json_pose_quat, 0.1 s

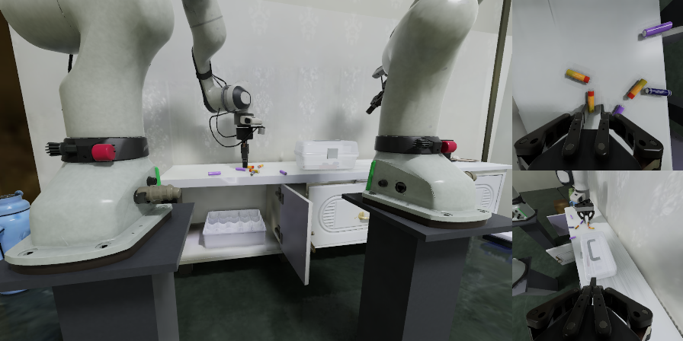R 427 -552 588, 19 59 -79, 95 -31 0, 0. L 520 -6 347, -3 -1 -100, -98 19 3, 30. Camera -405 121 498, 96 -19 -19, -19 -98 0
{"right": {"position": [0.427, -0.552, 0.588], "rotation": [0.191, -0.764, -0.556, -0.266], "gripper": 0.000}, "left": {"position": [0.520, -0.006, 0.347], "rotation": [0.014, 0.637, -0.770, -0.006], "gripper": 0.030}}

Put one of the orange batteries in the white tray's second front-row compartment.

{"left": {"position": [0.527, -0.004, 0.343], "rotation": [0.003, 0.635, -0.773, -0.001]}}
